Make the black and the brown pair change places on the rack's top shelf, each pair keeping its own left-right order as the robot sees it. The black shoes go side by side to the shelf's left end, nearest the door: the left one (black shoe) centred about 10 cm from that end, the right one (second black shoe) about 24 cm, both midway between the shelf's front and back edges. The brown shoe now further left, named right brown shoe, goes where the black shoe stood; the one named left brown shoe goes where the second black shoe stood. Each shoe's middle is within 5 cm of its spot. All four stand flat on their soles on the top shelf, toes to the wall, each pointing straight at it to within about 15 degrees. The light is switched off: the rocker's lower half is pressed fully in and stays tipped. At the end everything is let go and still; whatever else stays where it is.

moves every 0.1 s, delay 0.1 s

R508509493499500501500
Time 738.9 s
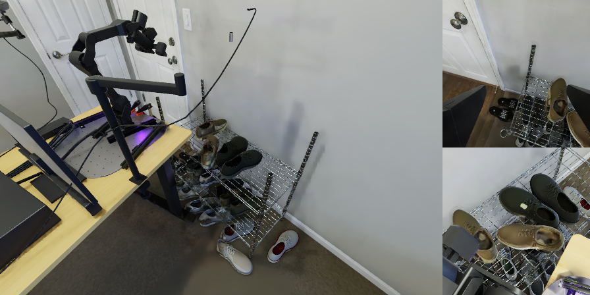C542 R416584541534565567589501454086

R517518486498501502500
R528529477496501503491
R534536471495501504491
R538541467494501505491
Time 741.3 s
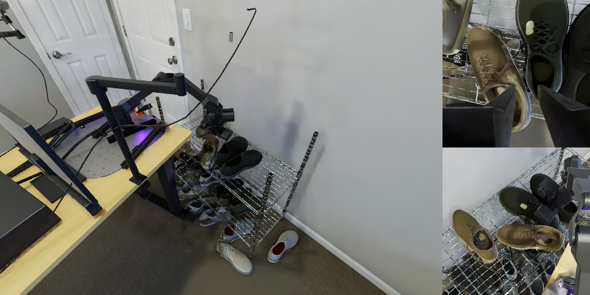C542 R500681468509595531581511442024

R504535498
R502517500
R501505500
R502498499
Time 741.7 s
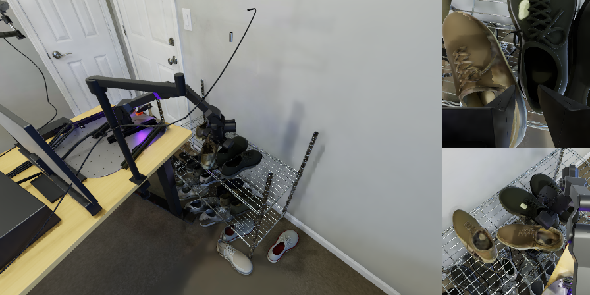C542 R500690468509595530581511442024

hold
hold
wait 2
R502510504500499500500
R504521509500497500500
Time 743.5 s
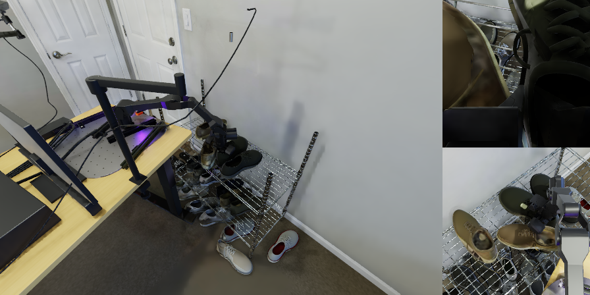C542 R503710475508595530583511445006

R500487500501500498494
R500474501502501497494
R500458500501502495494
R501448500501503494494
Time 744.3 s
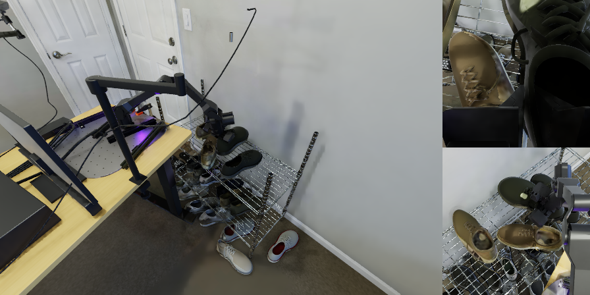C542 R502683475519593531581503442005

R500483500
R501494500
R500499500
hold
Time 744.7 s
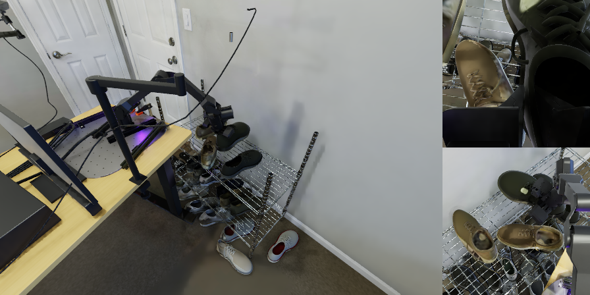C542 R503677475521593531580501441005

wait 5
R489499510500501500494
R478500521500502501494
R463501534501504503494
R455499542501505503494
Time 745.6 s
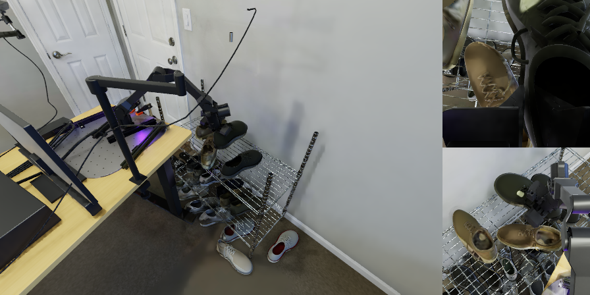C542 R495677482521593531579503439005

R450499547501506504494
R450499547501506504494
R449499546501506504494
R449498546501506503494
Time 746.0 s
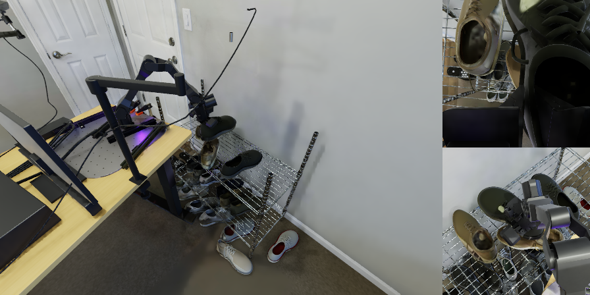C542 R475675501518593530573508432005

R450498547500506503494
R450498547500506503494
R450498546501507503494
R449498546501506504494
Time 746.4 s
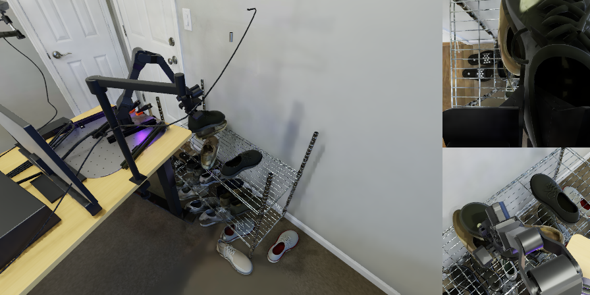C542 R454674520517594529567510427005

R449498546500506504494
R450497546500506503494
R450501546501506503494
R451504546501507504494
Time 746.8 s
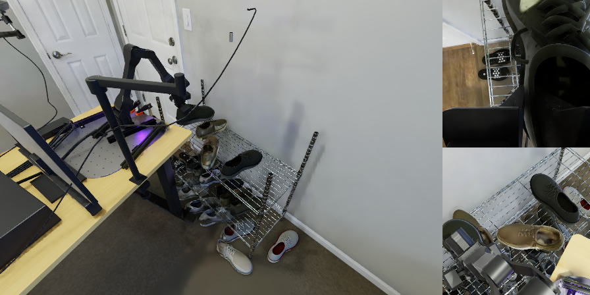C542 R437673536515595528561514422005

R461520536499505505494
R471535526498503506494
R487548511498502506494
R495552504498501506494
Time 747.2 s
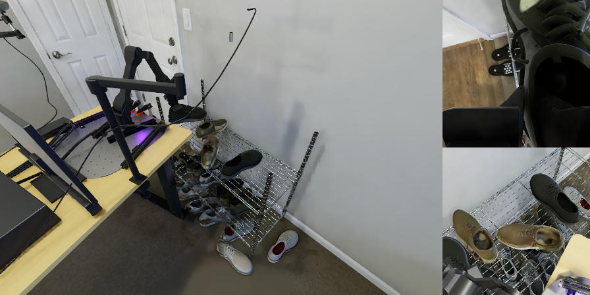C542 R423683549510596526556516419005

R501545500499500505494
R501536500499500503494
R500528500
R500524500
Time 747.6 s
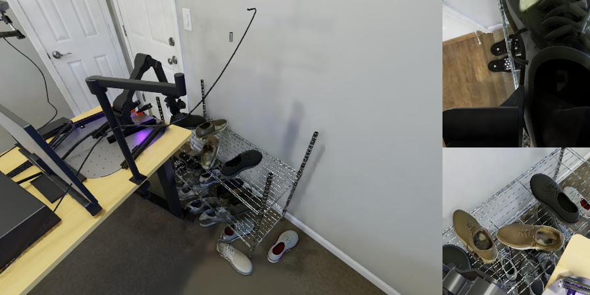C542 R422699550505597525554519418005

R500523498
R501523498
R500514498499500501521
R500505498499500501521
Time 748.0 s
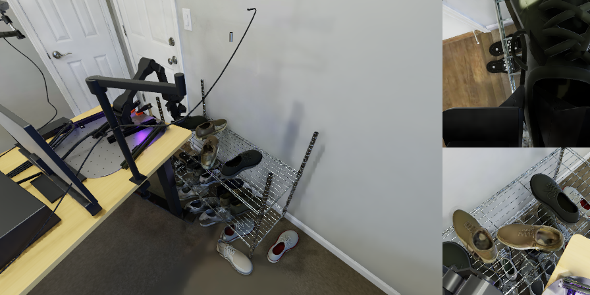C542 R422707550505597525554519418006

R500501498499500500518
R500501498
R499502498
R499502498
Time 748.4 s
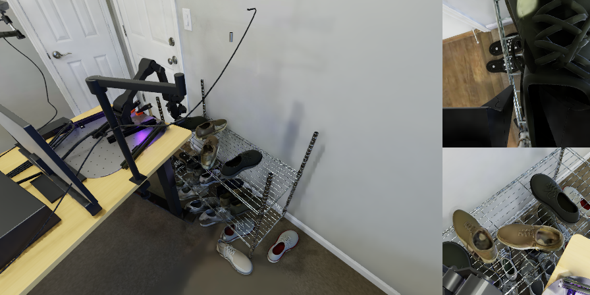C542 R422707550504597525554519418027

hold
R499501498
R499501498
hold
hold
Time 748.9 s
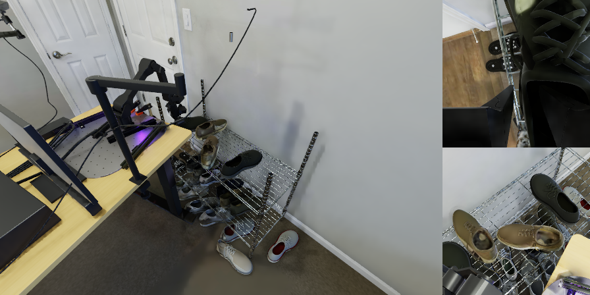C542 R422707550504597525554519418027

hold
R499486496
R499472493
R502458487
R505450483501499500500
R529459482503496498500
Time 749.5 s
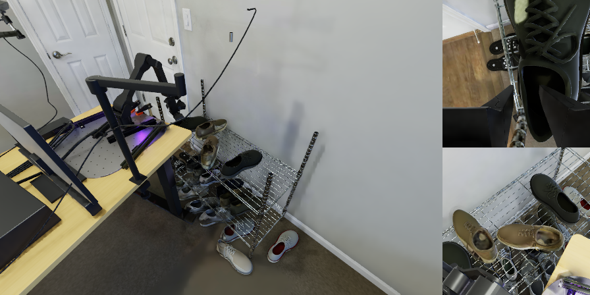C542 R423692545505597525554518418027

R551472482504494497500
R565486483505493496500
R565493484506493497500
R564504484506493497500
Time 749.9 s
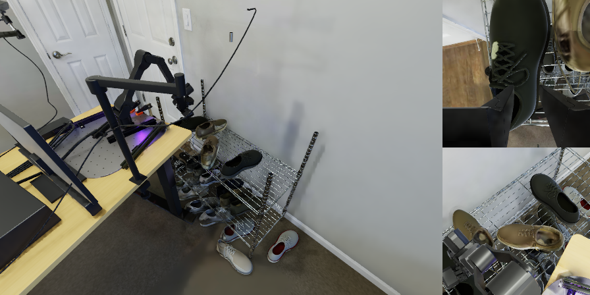C542 R443685540506595531561521424027

R562511484506493497500
R547512488504494497500
R535509492503496498500
R517505497
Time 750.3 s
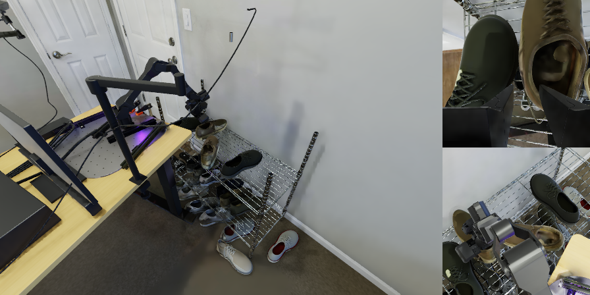C542 R466689534507592539569524431027

R505502499
hold
hold
hold
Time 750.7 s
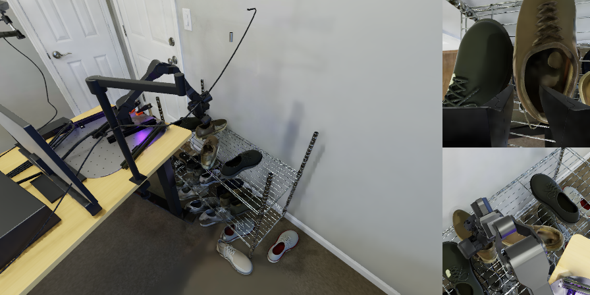C542 R467690534507592540569524432027

hold
R500511504
R500521509
R501526512
R502526513
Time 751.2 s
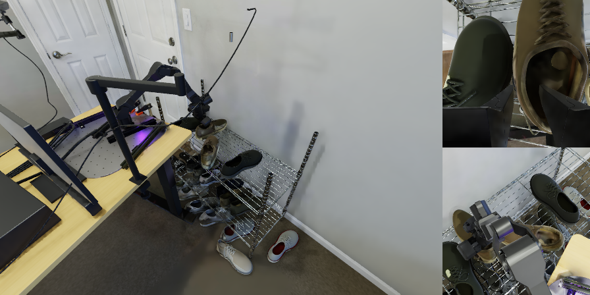C542 R467695536506592540569525432027

R503524512
R503523511
R503521510
R503520509
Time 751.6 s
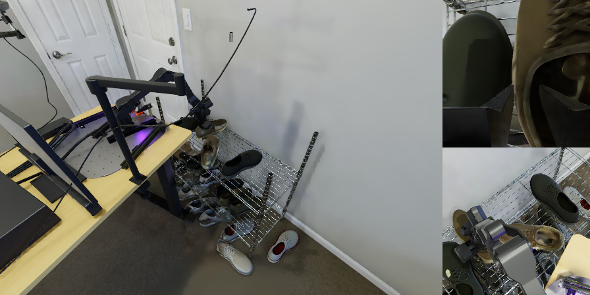C542 R468706541506592540569525432027

R501512506500501500472
R500504502500500500473
R501501499500500500487
R503499499500500499491
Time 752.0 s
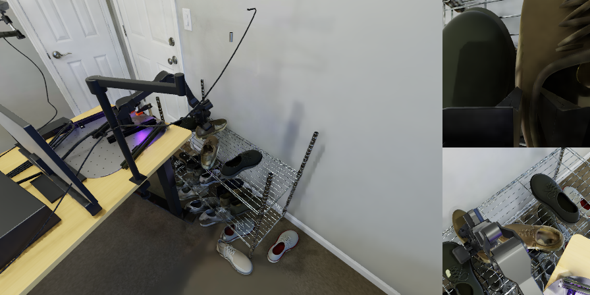C542 R467709543505591541569526432009

R502500499500501499491
R501501498500501500491
R500488497
R499473497
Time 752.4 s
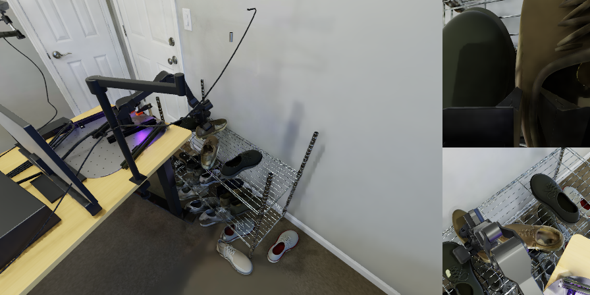C542 R467709543506591540569526432009

R496459496501500501491
R494449497
R494446497502500501491
R494447496502500501491
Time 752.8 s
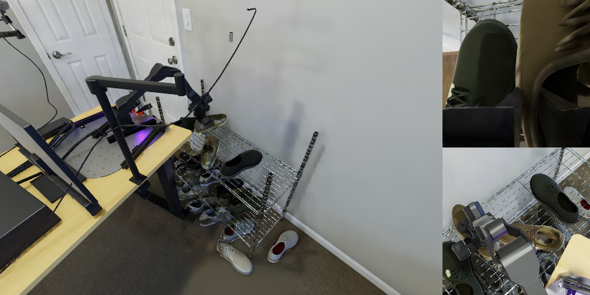C542 R466693540505592540568526431009

R494457497
R495466498
R497483500
R499493502
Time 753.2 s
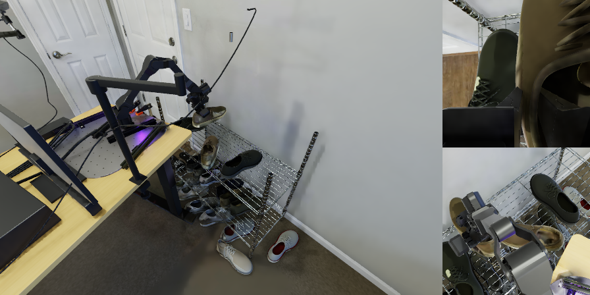C542 R465678538505591541567527431009

R500498502
R500498502
R500497503
R500498502
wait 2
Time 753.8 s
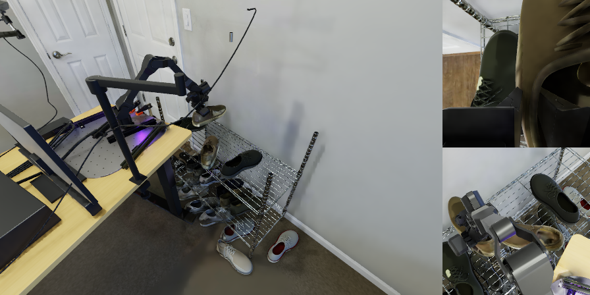C542 R465677539505591541568528432008

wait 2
R496487502502501495491
R492475503504501491491
R486458506507501485491
R483447507508501481491
R482441508509501478491
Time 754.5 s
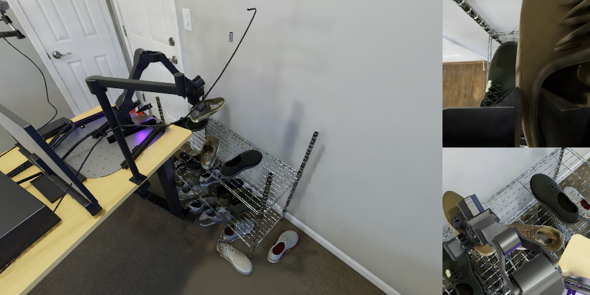C542 R461665540518586547571522433008

R482440508509502479491
R483439509510501480491
R484438509510500481491
R486438510511500483491
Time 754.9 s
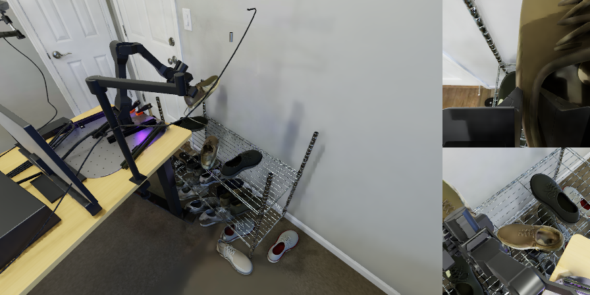C542 R453637545544568559575508435008

R487438511511499485492
R488437513512498487492
R489437514512497487492
R491437514512497488492
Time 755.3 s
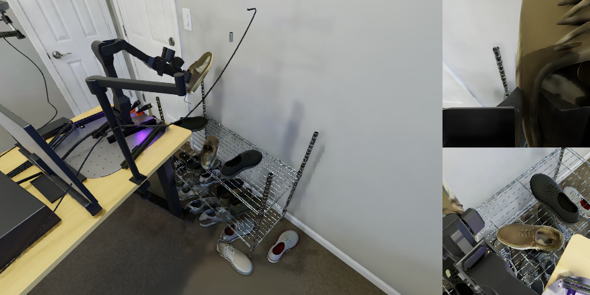C542 R449616550553551568578504437008

R491436515513496489492
R492435515513496490492
R492435515513495491492
R492438515512495491492
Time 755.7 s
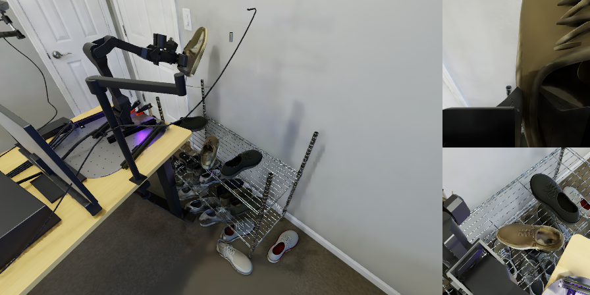C542 R447591556555530578581502442008

R492441514511495491492
R494455511509497493492
R496465508507498495492
R498482504503499498492
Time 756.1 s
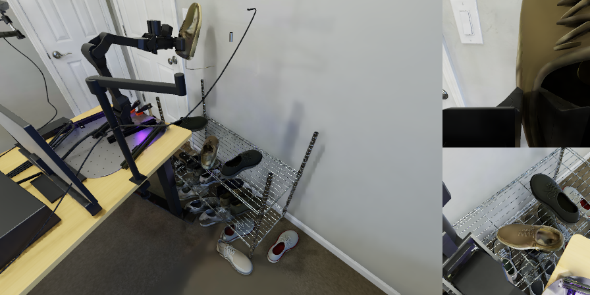C542 R444568562553511584585501447008

R500494501
hold
hold
hold
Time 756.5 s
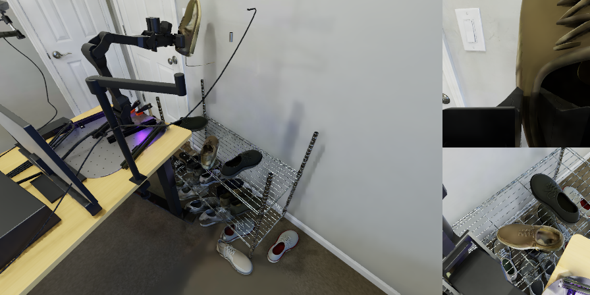C542 R444567562552511584585501447008

hold
R491503509498498502492
R484507516495496504492
R473511525491494507492
R468514530489493509492
R465514533488492510492
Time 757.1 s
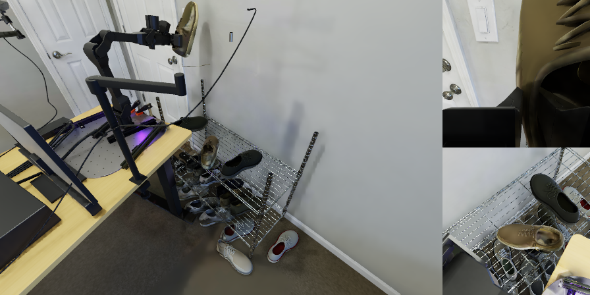C542 R436570569546522586588503453008

R465515533488492510492
R465513532489493509492
R465514533488493509492
R466514532488492509492
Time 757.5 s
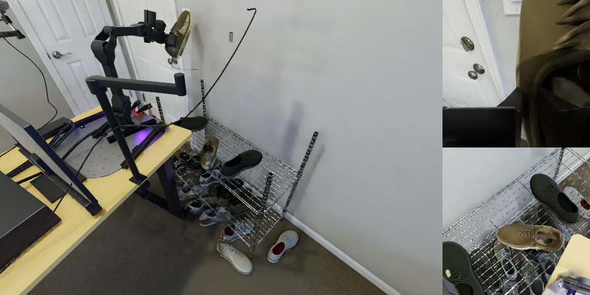C542 R421577583532542585592508462008

R465514531489492510492
R473511525491494508492
R479508519493496506492
R490504509496498503492
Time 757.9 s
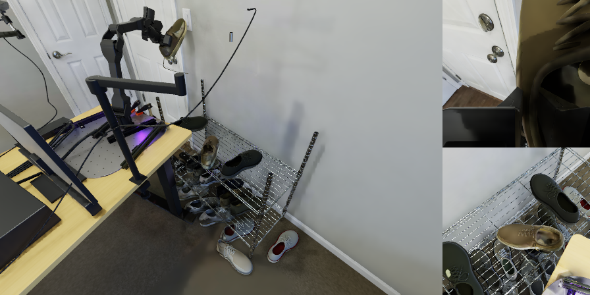C542 R408582594517558580594515470008

R497502503
hold
hold
hold
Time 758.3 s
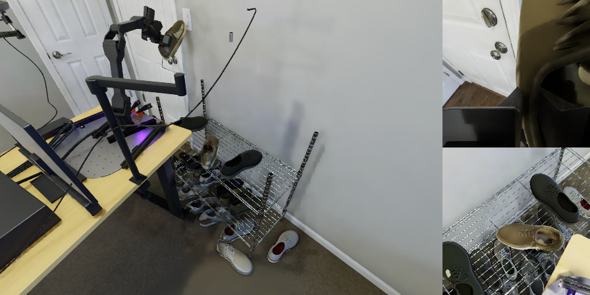C542 R407583595516559579594516470008

hold
R506499505
R510499511
R511500510
R508500508
R507499507
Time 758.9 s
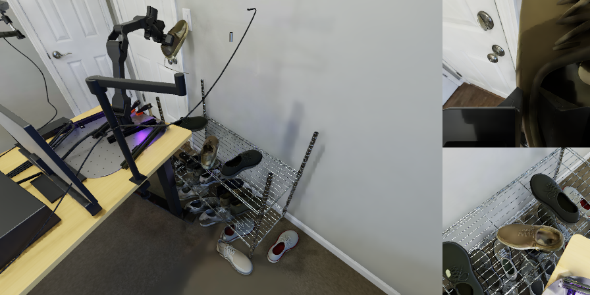C542 R411582598516559579594515469008

R507500507
R504500505
R504498502
R495498491
